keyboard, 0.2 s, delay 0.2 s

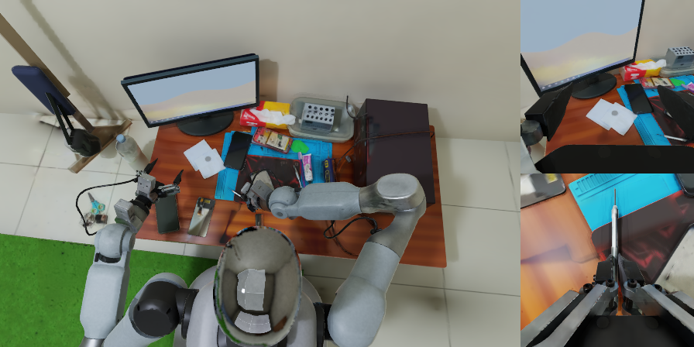R -35 1285 389, -44 85 29, 56 0 83, 7. L -277 1031 428, 36 27 89, 93 0 -38, 92. Camera 1308, 2 93 36, 100 -2 0

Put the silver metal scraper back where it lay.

R> x7
